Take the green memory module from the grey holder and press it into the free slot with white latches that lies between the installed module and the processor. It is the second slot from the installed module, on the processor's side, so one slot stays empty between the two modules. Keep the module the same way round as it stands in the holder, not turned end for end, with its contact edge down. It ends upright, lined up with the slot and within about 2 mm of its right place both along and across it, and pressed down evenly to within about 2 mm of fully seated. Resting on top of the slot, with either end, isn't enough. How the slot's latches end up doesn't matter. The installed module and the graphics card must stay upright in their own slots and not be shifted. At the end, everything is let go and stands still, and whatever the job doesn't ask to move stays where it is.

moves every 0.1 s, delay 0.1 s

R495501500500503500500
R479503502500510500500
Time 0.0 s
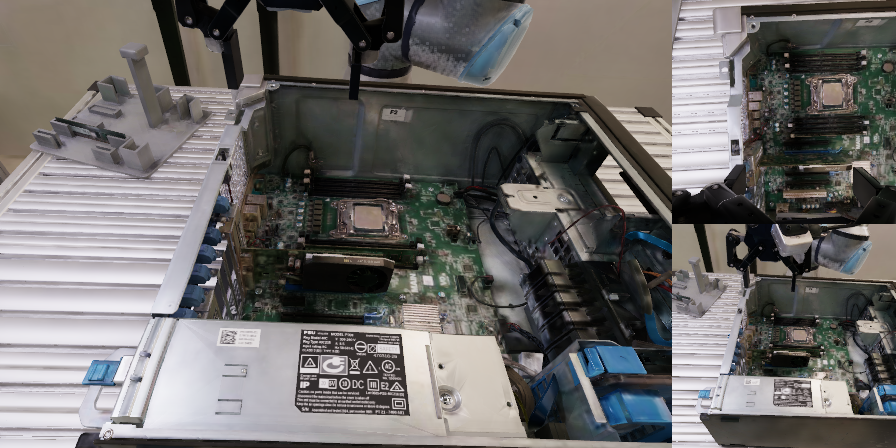C546 R494541322500600505600500492088

R456507506500521501500
R428512512499534501500
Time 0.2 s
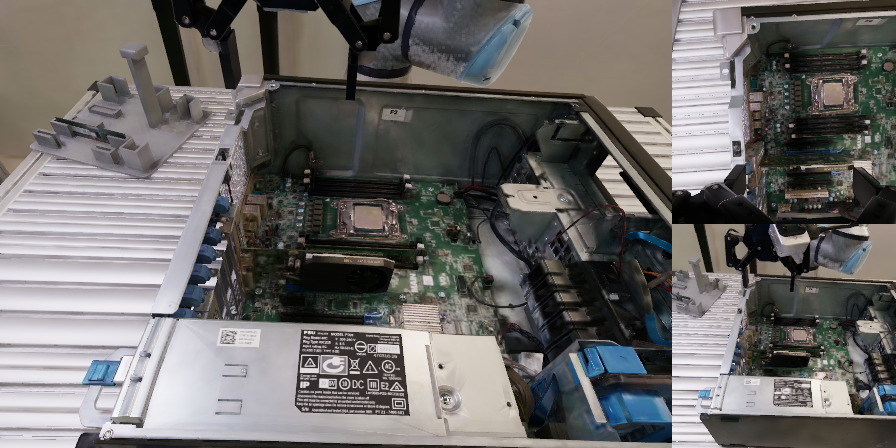C546 R491541323501600505599500488088

R401516523499548501500
R377521537498559502500
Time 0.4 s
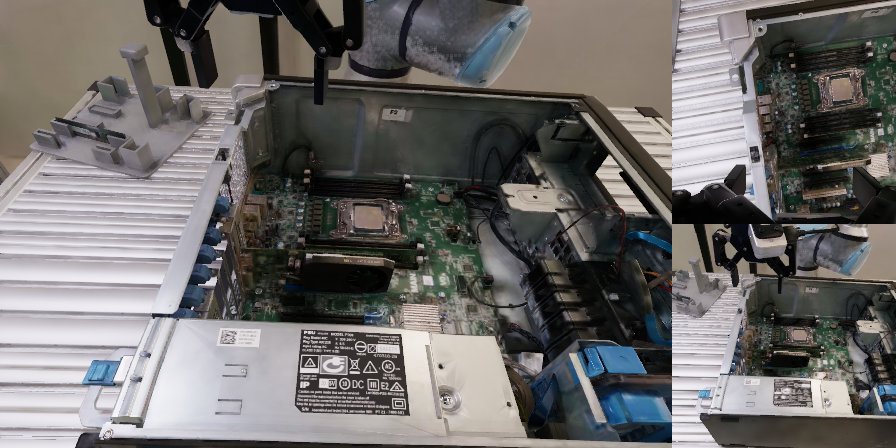C546 R482543324501600504596500473088

R399517533499549501500
R388520548499555502500
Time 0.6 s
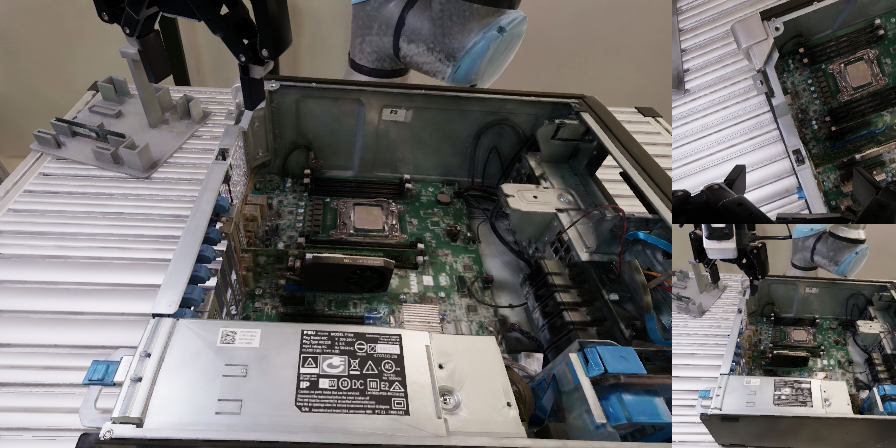C546 R467545328501600504587501450088

R382522565499561501500
R405518555499549501500
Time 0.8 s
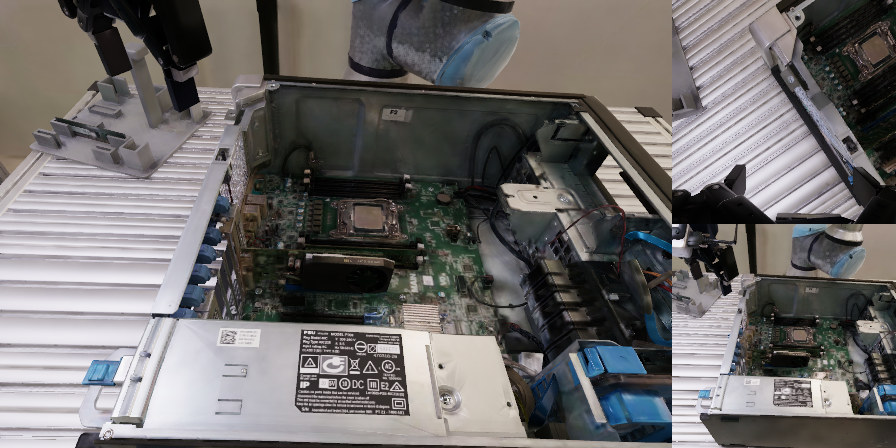C546 R455548334501600503574501433088

R397520573499556501500
R395522588499560502500
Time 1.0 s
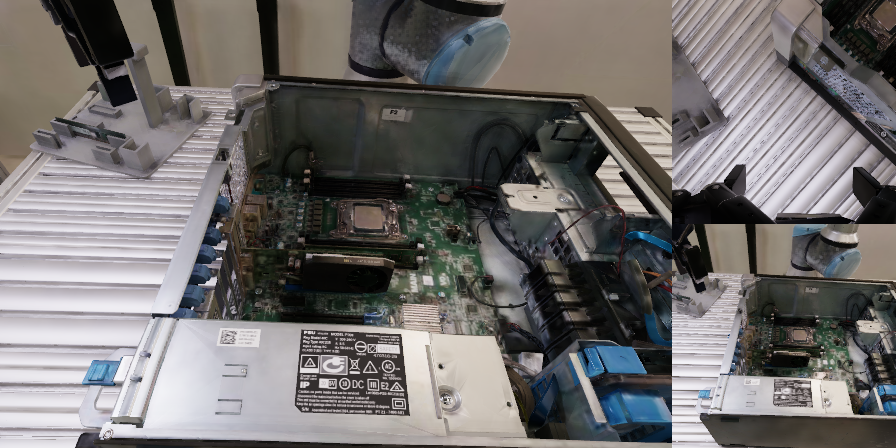C546 R445550339501600503561501421088

R417518574499548502500
R416520587499552502500
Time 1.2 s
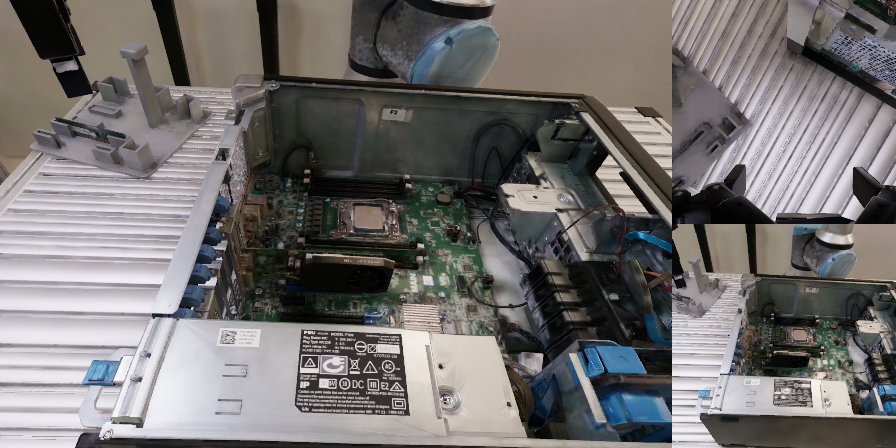C546 R430553351501600502535501406088

R423520594499552501500
R428521599499552501500
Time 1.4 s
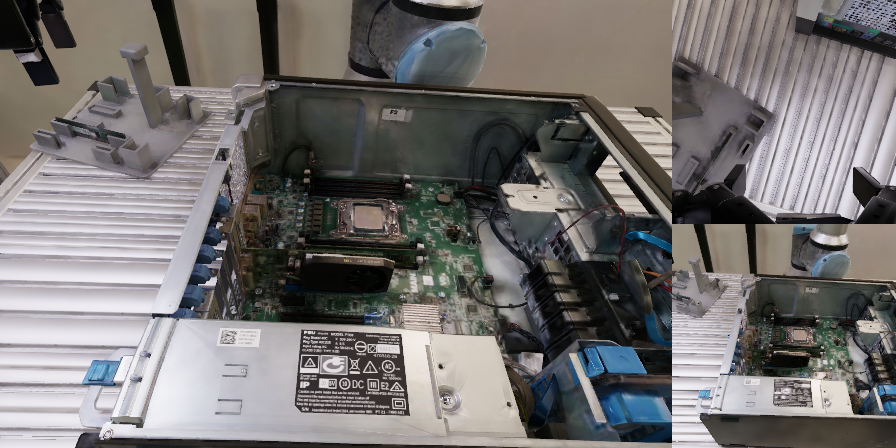C546 R421555361501600501516501401088

R438519594499548501500
R454514576499537501500
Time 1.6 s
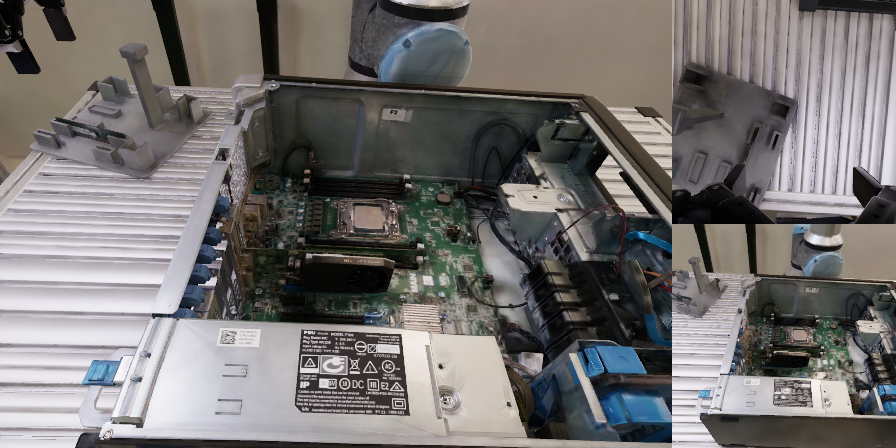C546 R412558373501600501494501400088

R470509552499525501500
R483505531500515501500
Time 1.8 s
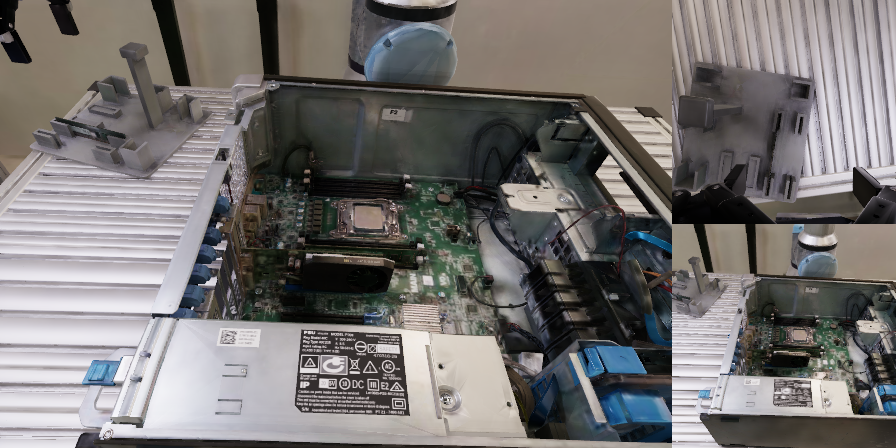C546 R407559382500600500479500402088

R491503516500508500500
R495501508500504500500
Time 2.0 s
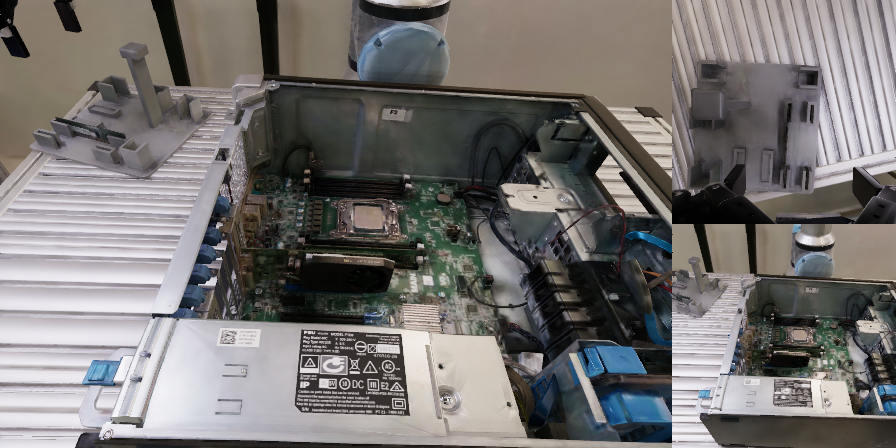C546 R405560385500600500474500404088

R497501504
R498500502
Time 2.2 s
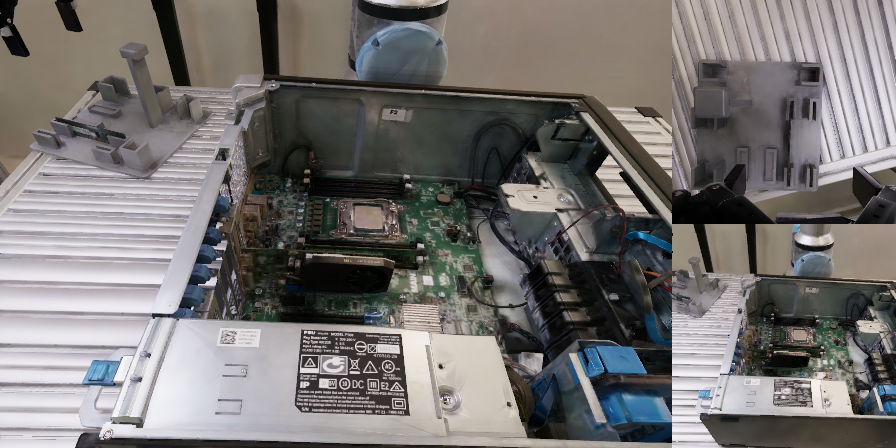C546 R405560386500600500472500404088

hold
hold
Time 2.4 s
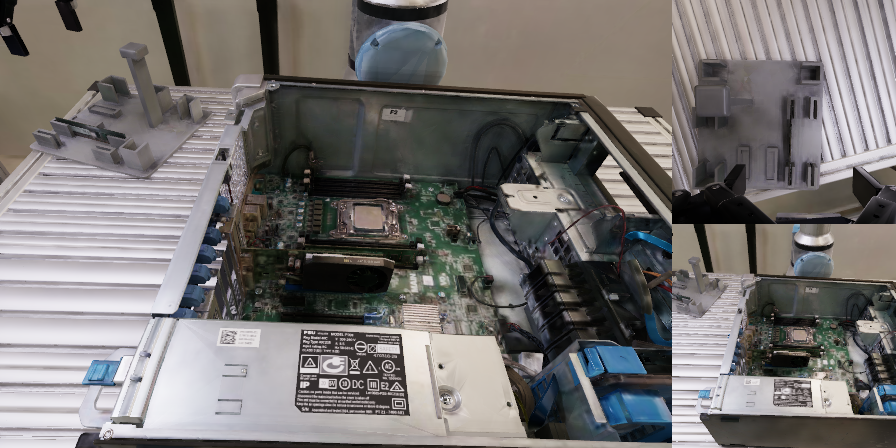C546 R405560386500600500472500404088

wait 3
R499508500
R497530500
R495556501
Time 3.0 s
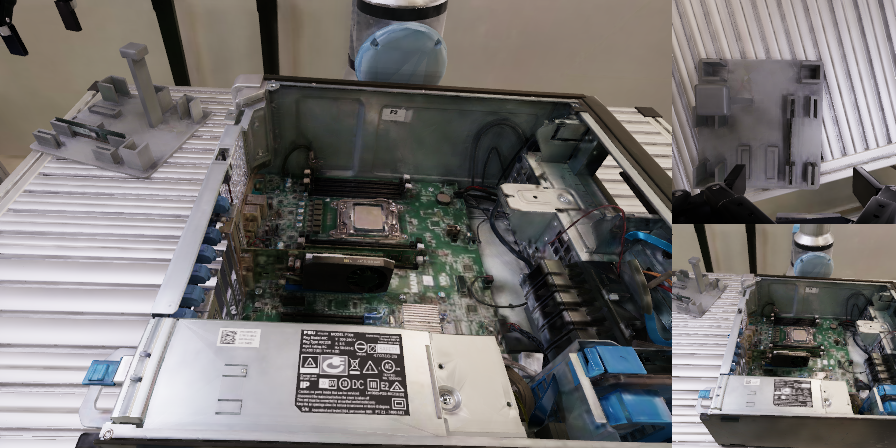C546 R404560386500600500472500404088

R497580502
R500588503
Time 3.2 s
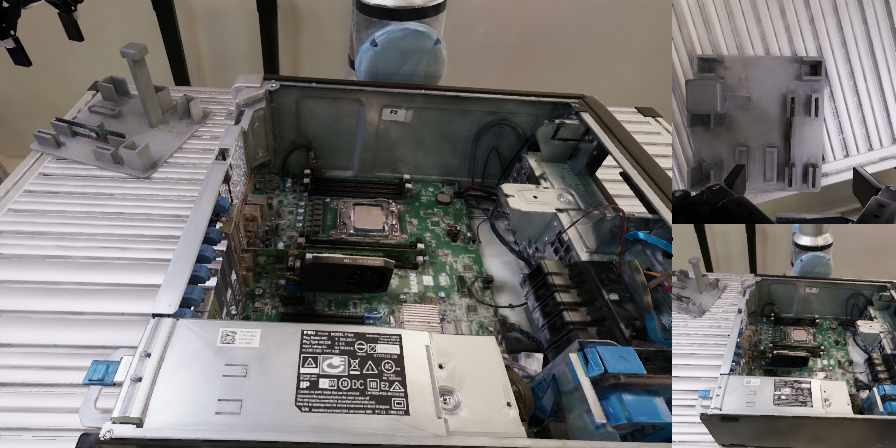C546 R404566386500600500472500404088

R503578503
R504556503
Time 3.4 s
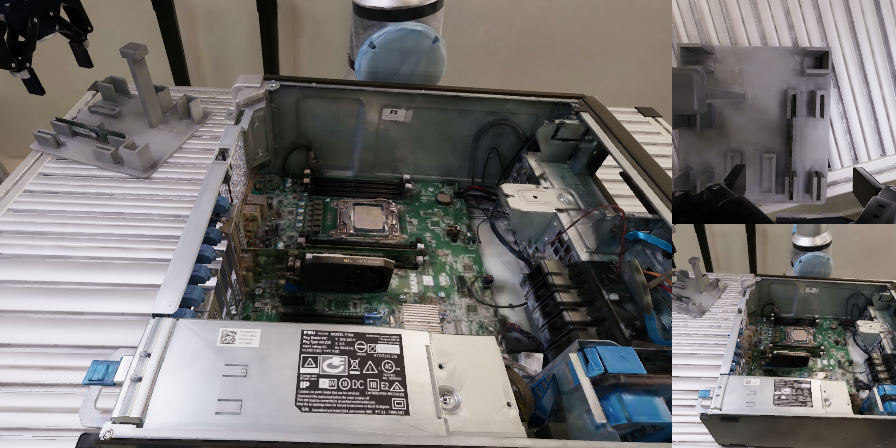C546 R403579387500600500472500404088

R504535502
R503519501
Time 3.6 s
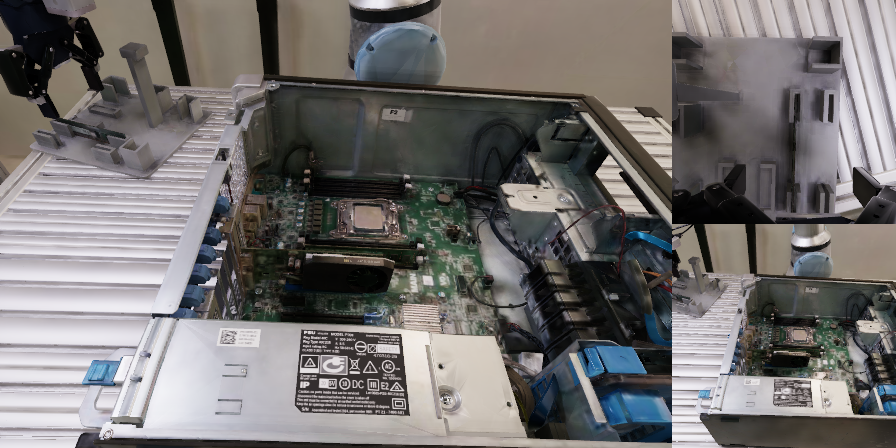C546 R404585387500600500472500404088

R502509501
R501504500
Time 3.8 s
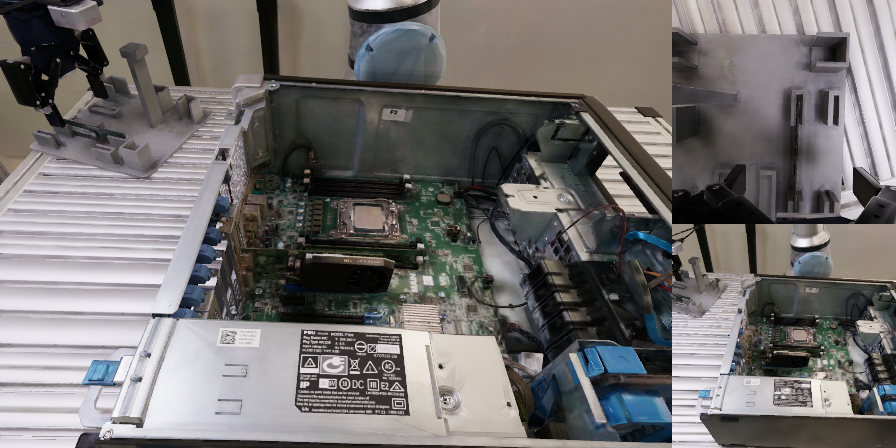C546 R404588387500600500472500404088

hold
R500498500
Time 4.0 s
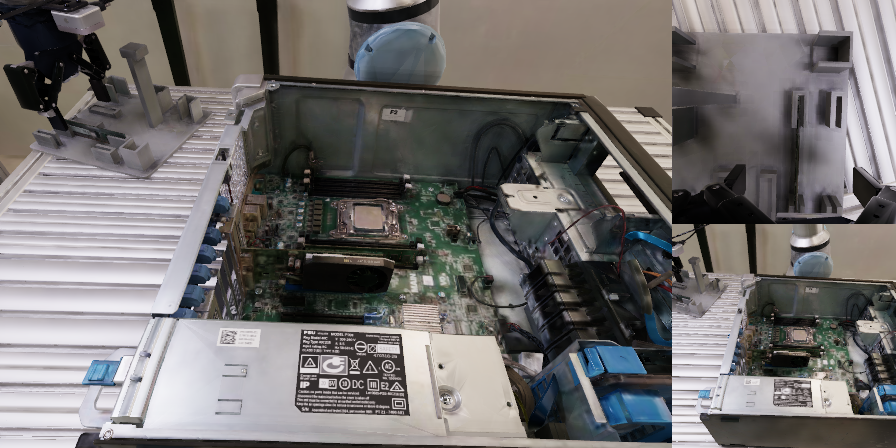C546 R404588387500600500472500404088

R499497500
R499497500
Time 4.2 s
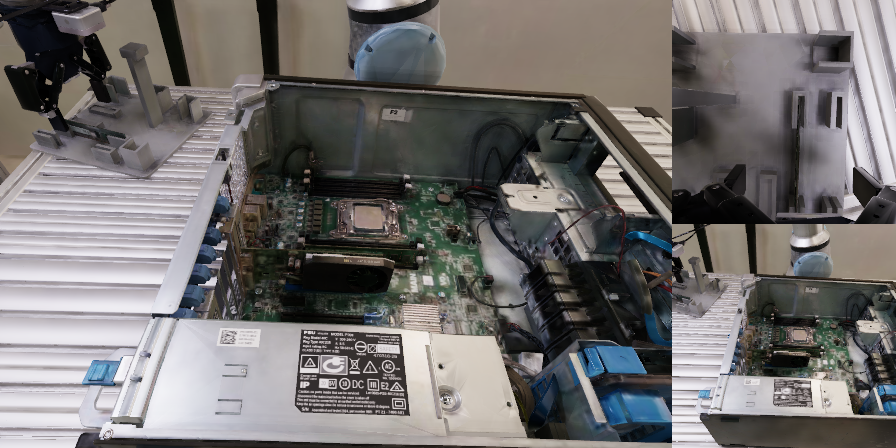C546 R404589387500600500472500404088

R499497500
R499497500
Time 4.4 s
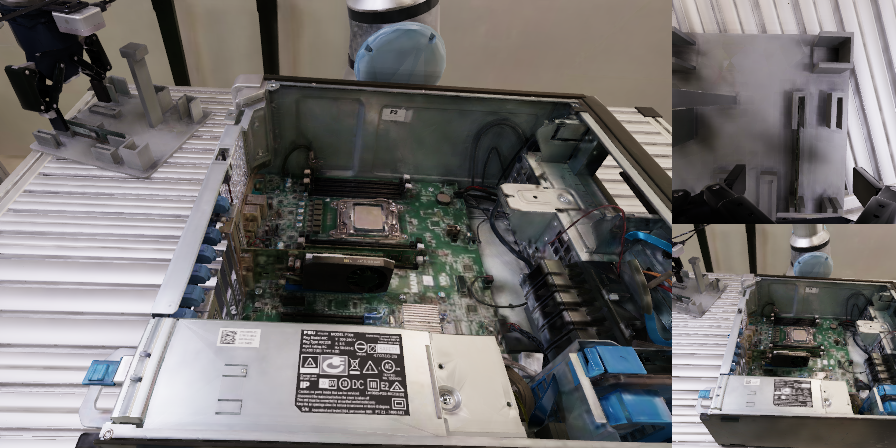C546 R404589387501600500472500404088

R499497500
hold
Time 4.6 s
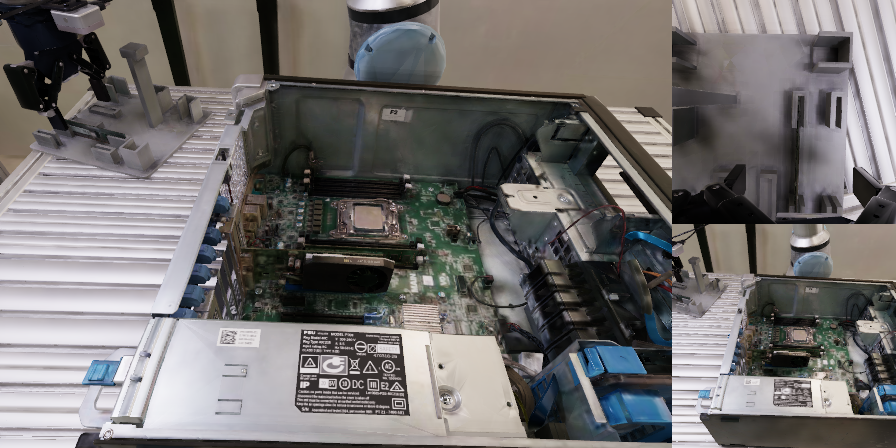C546 R404588387500600500472500404088

hold
hold
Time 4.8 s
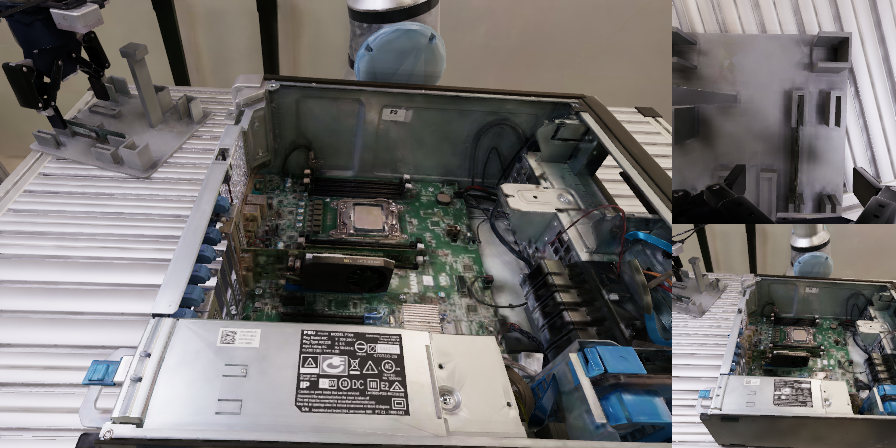C546 R404588387500600500472500404088

hold
hold
R500506500500500500460
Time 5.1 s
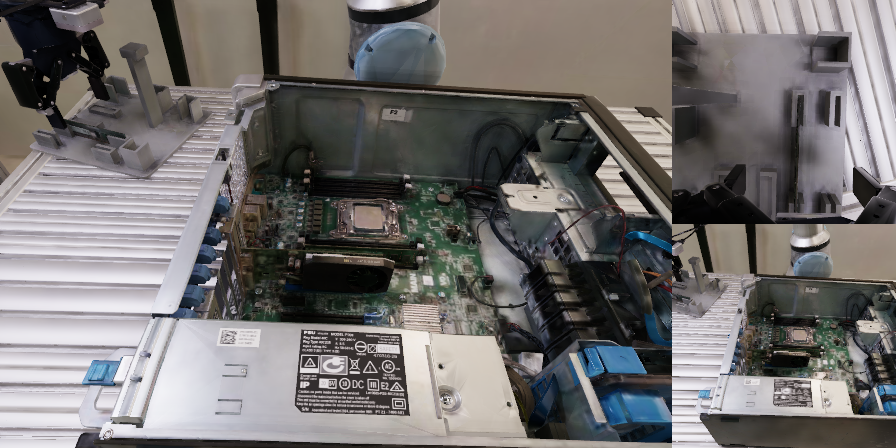C546 R404587387500600500472500404088

R500512500500500500460
R500515500500500500460
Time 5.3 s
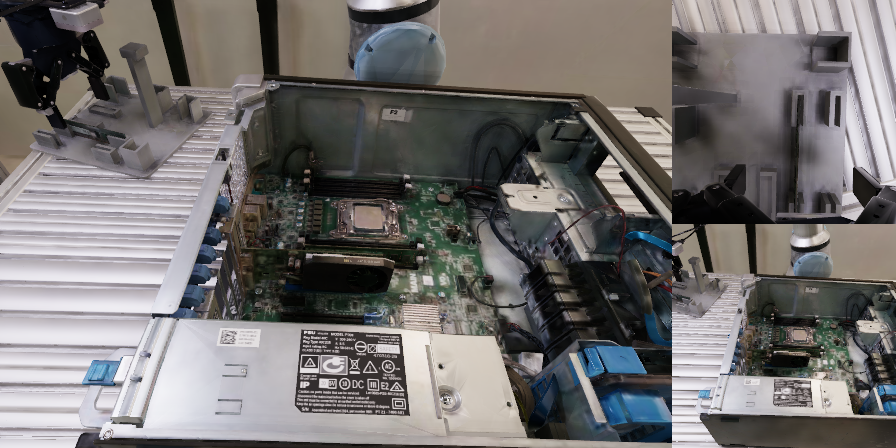C546 R404588387500600500472500404088

R501518500
R501516500500500500460
